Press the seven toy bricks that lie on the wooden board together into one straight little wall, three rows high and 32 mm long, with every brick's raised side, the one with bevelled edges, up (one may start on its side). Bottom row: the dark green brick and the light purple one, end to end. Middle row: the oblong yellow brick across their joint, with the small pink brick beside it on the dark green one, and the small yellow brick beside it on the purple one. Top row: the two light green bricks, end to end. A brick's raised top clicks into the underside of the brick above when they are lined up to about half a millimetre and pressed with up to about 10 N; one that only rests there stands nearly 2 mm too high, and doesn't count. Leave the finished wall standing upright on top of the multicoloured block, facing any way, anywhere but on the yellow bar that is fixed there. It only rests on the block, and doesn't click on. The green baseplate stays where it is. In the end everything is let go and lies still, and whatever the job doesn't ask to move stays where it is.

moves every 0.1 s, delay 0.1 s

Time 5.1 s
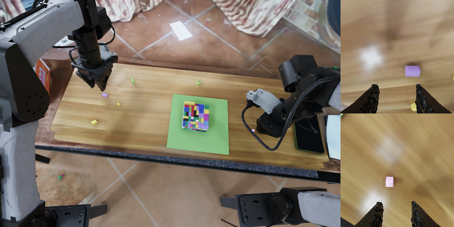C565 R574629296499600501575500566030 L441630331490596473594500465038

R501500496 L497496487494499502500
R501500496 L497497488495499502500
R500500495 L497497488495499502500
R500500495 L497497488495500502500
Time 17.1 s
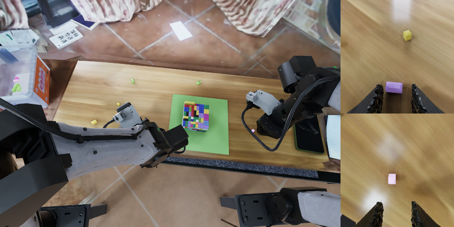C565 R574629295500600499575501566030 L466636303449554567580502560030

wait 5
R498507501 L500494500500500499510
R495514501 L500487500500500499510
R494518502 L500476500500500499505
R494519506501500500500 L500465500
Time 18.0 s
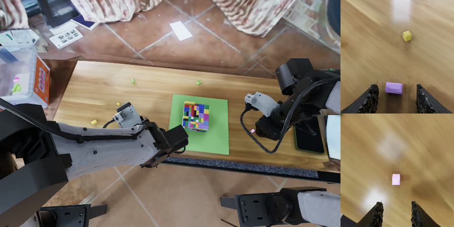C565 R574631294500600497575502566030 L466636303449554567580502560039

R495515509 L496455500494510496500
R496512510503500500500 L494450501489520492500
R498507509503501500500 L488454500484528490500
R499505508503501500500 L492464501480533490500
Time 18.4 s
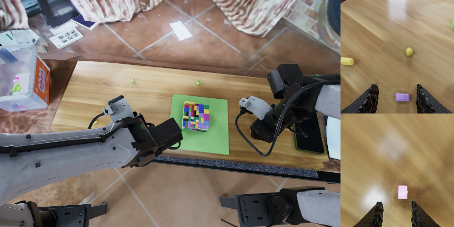C565 R572635294500600496574502567030 L462624303456559568585502553039

R499504507 L498474502478538491500
R499503506 L501479501476541492500
R500503505 L501482499476543493500
R500503505 L501482497477544493500
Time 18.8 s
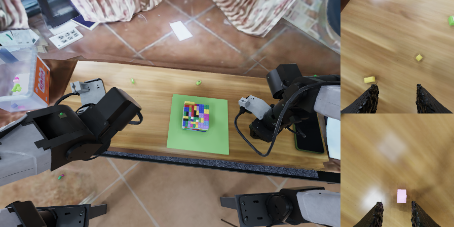C565 R572635294500600497574502567030 L453616304477575562596505529039

R500503505 L501483494477546495500
R500503505 L500480492477546496500
R500503505 L501476493478547496500
R500503505 L499477492479546496500
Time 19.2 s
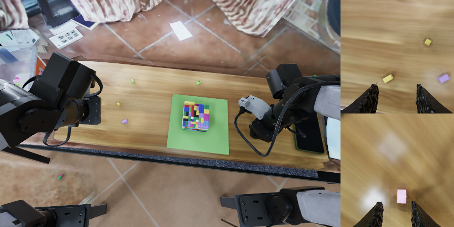C565 R572635294500600498574502567030 L445613305495589545600508496039

R500502504 L496484489478546499500
R500502503 L493489486477546501500
L491490486478545502500
L488488487479544503500
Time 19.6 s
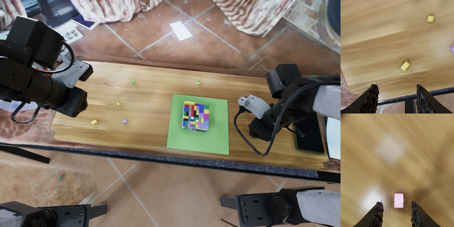C565 R572636295500600499575501566030 L438610306502597524591508460039

L486489487481542505500
L483490486481541506500
L490491487487531503500
L496491489492520500500
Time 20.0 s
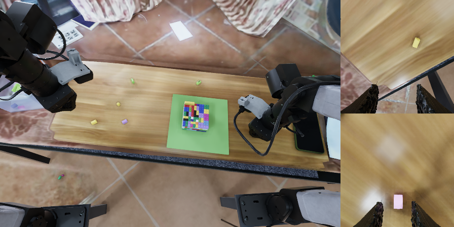C565 R572636296500600499575501566030 L432610305498600504570504429039

L502490491496511498500
L505490494498506496500
L506490497499504496500
L506490498499503495500
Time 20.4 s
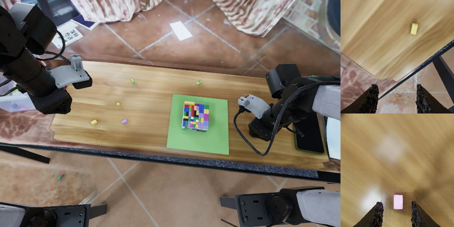C565 R572636296500600499575501566030 L430610303496600499561502421039

L506490498500502495500
L507490498500502495500
L507491498500501495500
L507491498500501495500
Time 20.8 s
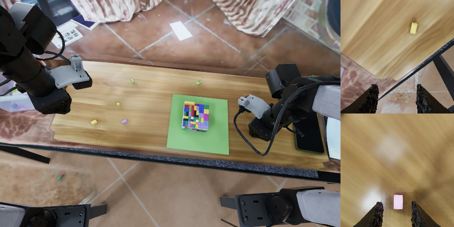C565 R572636296500600499575501566030 L430609303496600499560502420039

L507491498500501495500
L506491498500501495500
L506491498500501495500
L506491499500501496500
L506491499500501496500
L506492499500501496500
L506493499500501496500
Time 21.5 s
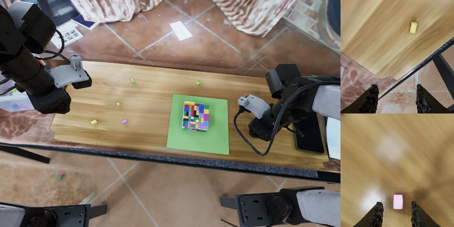C565 R572636296500600499575501566030 L430609303496600499560502420039

L506493498500501496500
L506493499500501496500
L506493499500501496500
L506493499500501496500
L506493499500501496500
L506493499500500496500
L506495499500500496500
L505497498500500496500
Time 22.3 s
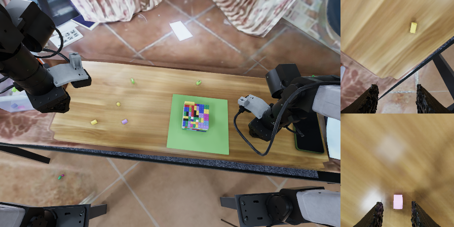C565 R572636296500600499575501566030 L430608303496600499560502420039

L505498498499500496500
L505498498500500497500
R500500500500500500471 L504498498500500497500
R500499500500500500471 L504498498500500497500
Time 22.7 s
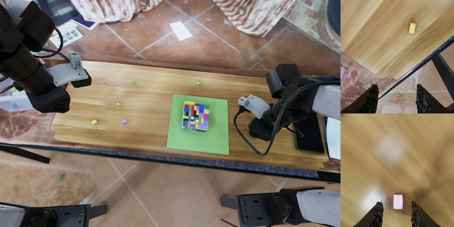C565 R572636296500600499575501566020 L430608303497600499560501420039

R500499500500500500490 L504498498500500497500
L504498498500500497500
L504498498500500497500
L504498498500500497500
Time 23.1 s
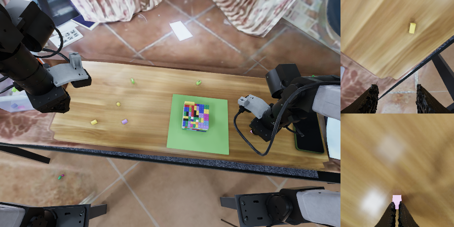C565 R572636296500600499575501566006 L430608303497600499560501420039

L504498498
L503498499
L502498499
L501498499
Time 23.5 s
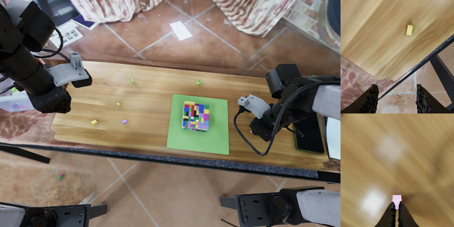C565 R572636296500600499575501566006 L431608303499600499560500420039

L501498499
L500498500
L500498500
L500498500
L500498500
L500498500
L500498500
L500498500
L500498500
L500498500
L500498500
L500498500
L500498500
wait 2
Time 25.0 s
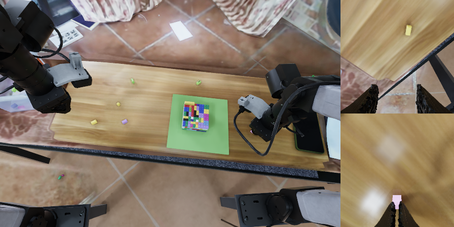C565 R572636295500600499575501566006 L431607303499600499560499420039

hold
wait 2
R500490501
R500481501
R500468502
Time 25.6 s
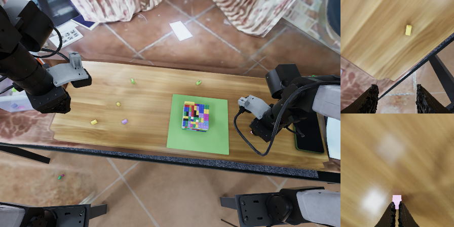C565 R572635295500600497575502566006 L431607303499600499560500420039

R500459503
R501451519501495500495
R503448533500491500495
R507460551499486500496
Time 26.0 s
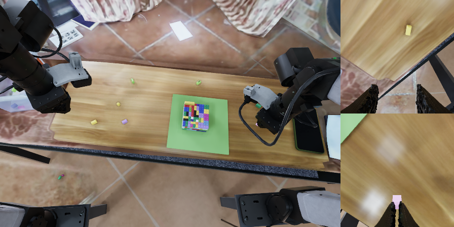C565 R571622300500600501574500567006 L431607303499600499560500420039

R511479556496483499496
R515507536494484499496
R515523517495485499495
R514528503497489500495
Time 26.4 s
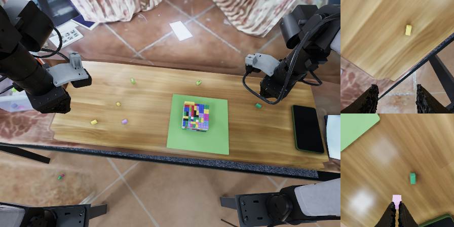C565 R573615317500600500565500576006 L431607303499600499560500420039

R513529505499492500495
R512530507500495500495
R511528508500496500495
R509522508501497500495
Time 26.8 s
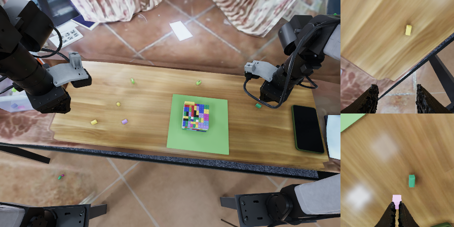C565 R576622317500600497561502579006 L431607303499600499560500420039

R508518507501497500495
R507514505
R506513503
R505512502
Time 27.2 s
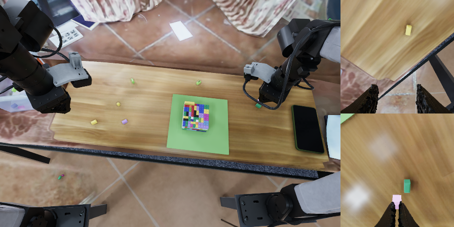C565 R577624319500600499560501580006 L431607303499600499560500420039

R505511501
R505511500
R505511500
R505511500
R505511500
R505511500
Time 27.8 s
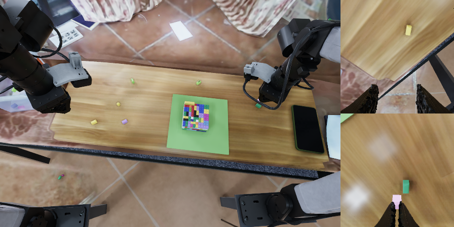C565 R577624319500600499559501580006 L431607303499600499560500420039

R504509501
R502505502
R501502502
hold
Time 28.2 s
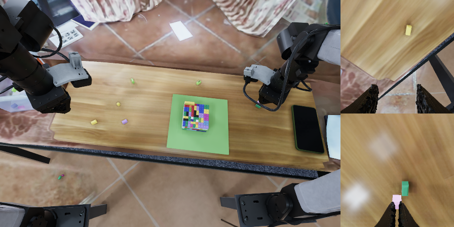C565 R578627319500600498559501581006 L431607303499600499560500420039

hold
hold
hold
R502504500
R503506501
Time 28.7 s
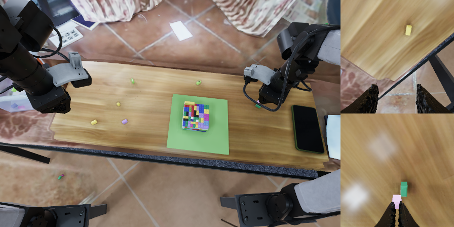C565 R578627319500600498558501581006 L431607303499600499560500420039

R503508501
R503509502
R503509502
R503507503
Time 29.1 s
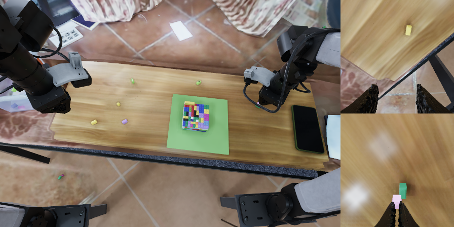C565 R579630319500600498559502581006 L431607303499600499560500420039

R502505503
R501504503
R501503502
R500502501
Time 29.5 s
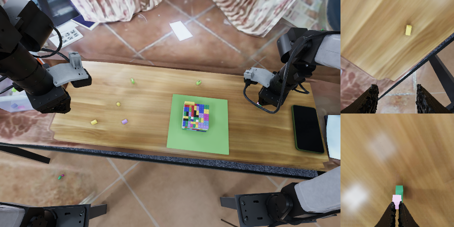C565 R580631320500600498558501581006 L431607303499600499560500420039

hold
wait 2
R500502499
R501504499
R502505499
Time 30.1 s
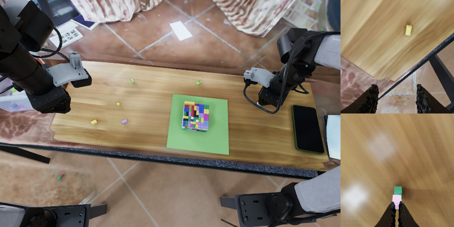C565 R580632320500600498558501581006 L431607303499600499560500420039

R502505500
R501503501
R501502501
hold
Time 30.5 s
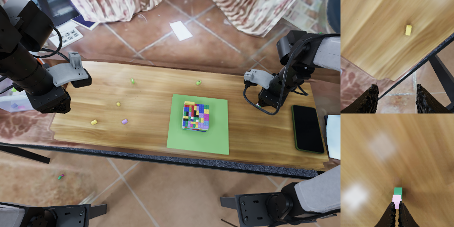C565 R581633320501600498558501581006 L431607303499600499560500420039

hold
hold
hold
R499501499
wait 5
R499502499
R499502499
R499504498
R499506496499500501495
R499508495498500501495
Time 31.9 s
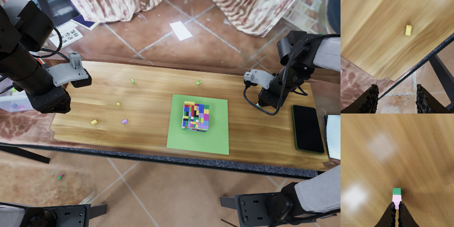C565 R581634320501600498558501581006 L431607303499600499560500420039

R499509493497500501495
R499512491495500500495
R499514489494500501495
R499517486493500501495
R499519484492500501495
R499519484492500501495
R499519484492500501495
R499509492496500500495
R500500500500500500495
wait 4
R500491500
R500482500
R500469500
R500457500
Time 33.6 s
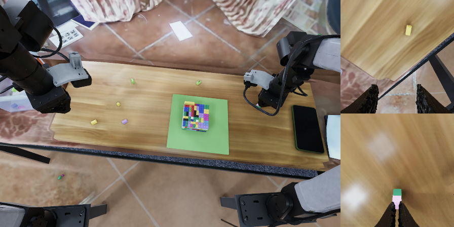C565 R581633319500600498558502581006 L431607303499600499560500420039

R477446496502512500495
R455440487502524500495
R434443477502534500496
R424448473501541500496
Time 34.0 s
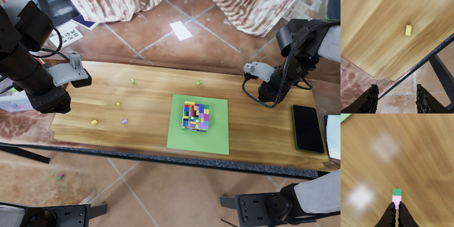C565 R574623318501600498565502576006 L431607303499600499560500420039

R424460471501547500496
R425467471500551500496
R424473472501552501496
R424475474502553501496
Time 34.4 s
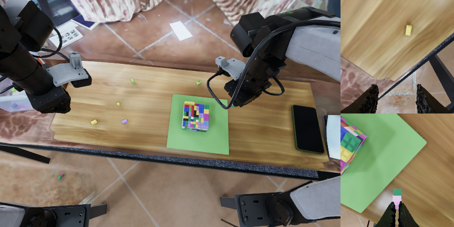C565 R547615309501600497587501550006 L431607303499600499560500420039

R423483475502554501495
R422491475500554501495
R422500476499554500495
R423503477499553500495
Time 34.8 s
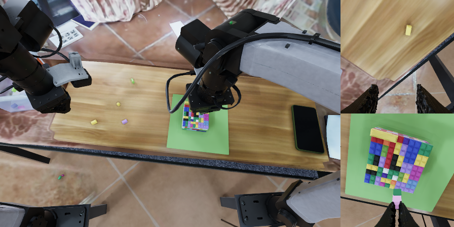C565 R521612301500600499599500510006 L431607303499600499560500420039

R425511481500553501495
R426517482500552501495
R451521493500547501496
R472522505501542502495
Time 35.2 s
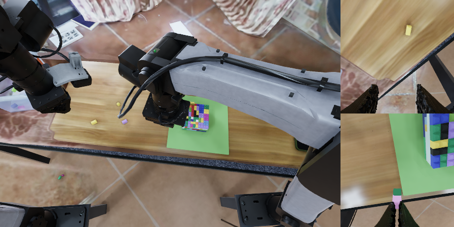C565 R498620294502600498595497468006 L431607303499600499560500420039

R489518511502530503496
R494516514502519503496
R497518512501511502496
R497519510500507501496
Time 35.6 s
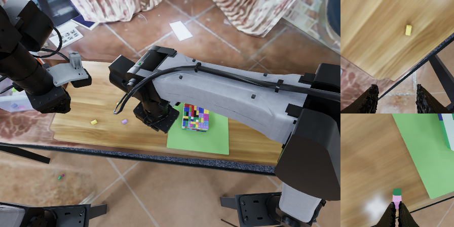C565 R493626296501600499583499445006 L431607303499600499560500420039

R497514507500505501496
R497509505500504501495
R498504503500504501495
R499502502500504501495
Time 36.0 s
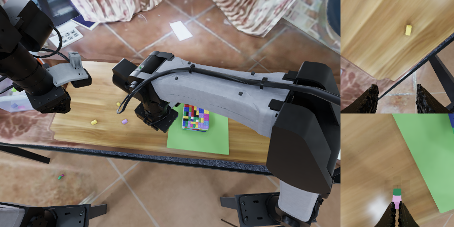C565 R493631298500600499582499443006 L431607303499600499560500420039

R500502501499503500495
R500501500499503500495
R500500500499503500495
R500500500499503500495
R500503502499503500495
R500506503499503500495
R499507503499503500496
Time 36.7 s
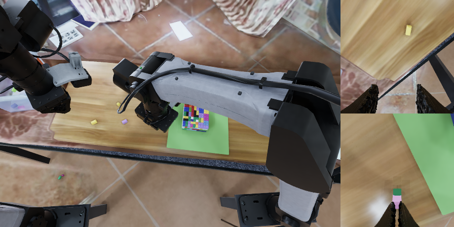C565 R493631298500600499582500443006 L431607303499600499560500420039

R499507503
R499505502
R499504502
R499503501
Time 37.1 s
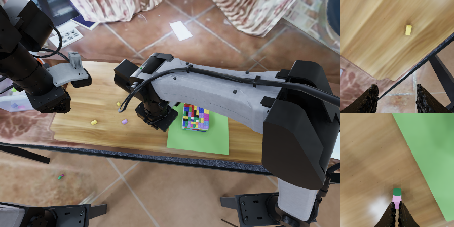C565 R493633300500600499581500442006 L431607303499600499560500420039

R499503500
R500502499
hold
hold
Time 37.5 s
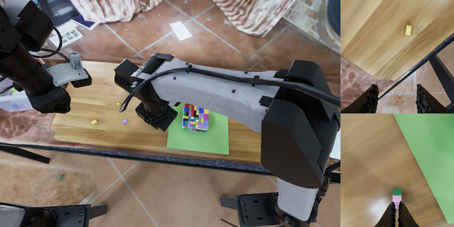C565 R493634300500600500581500442006 L431607303499600499560500420039

R500501500
R500502500
R500502500
R500503500
R499503500
R499503500
R500503499
R499503499
R499503499
R500503499
R500503499
R500503499
R500503499
R500503499
R500503499
R500503500
R500503500
R500502500
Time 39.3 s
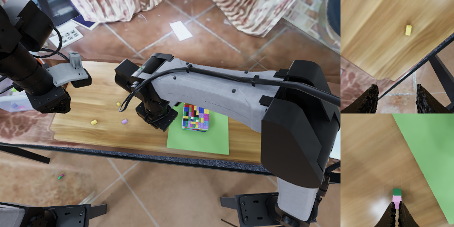C565 R493634300500600500581500441006 L431607303499600499560500420039

R500502500
R500501500 L503523494500505500490
R500499500 L507546489500509500490
R500499500500500500519 L510554490500511500494
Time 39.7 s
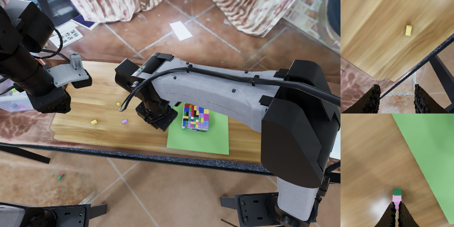C565 R493634300500600499580500440006 L431610301499600498559499419033

R500499501500500500519 L514545501503512499500
R500492500500500500514 L516531514507509499500
R500484500 L516530515506506499500
R499472500 L513530509502504500500
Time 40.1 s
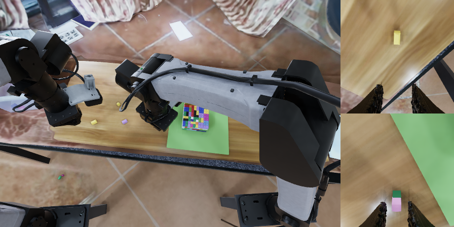C565 R493634300500600499580499440023 L434622299499600498553498415030

R499462500 L511530505
R510451507501504501500 L508525503
R523445512501508501500 L506521501
R540444517500511500500 L504516500
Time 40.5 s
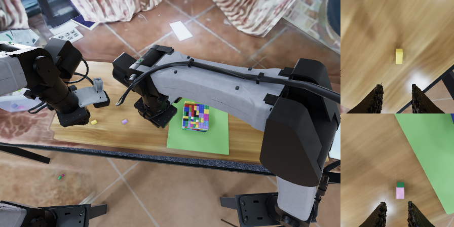C565 R493630301500600498579499439023 L437627302500600499550500414030

R546439522501512502500 L503514498
R550440524503511503500 L503513497
R552444523503510503500 L503513496
R555452523503508502500 L503513496
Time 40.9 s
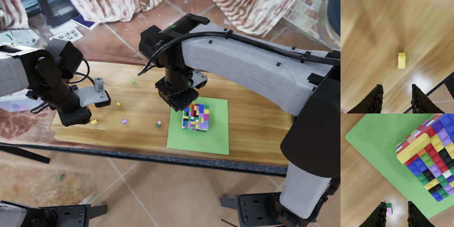C565 R508620311501600497567497426023 L437628302500600501550501413030

R557459523502506501500 L502513495
R559464524502506501500 L502513495
R561466525503505501500 L502513495
R562467528504505502500 L502513495
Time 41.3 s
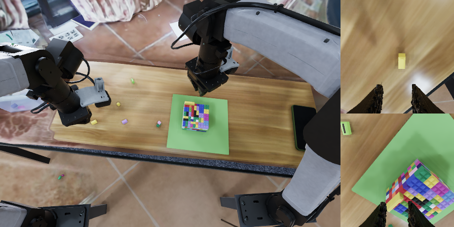C565 R527616321501600495555495417023 L437628302500600501550501413030

R562467530505504502500 L502513495
R540468519505500502500 L502510496
R518473507504496501500 L501505499
R500478497503493500500
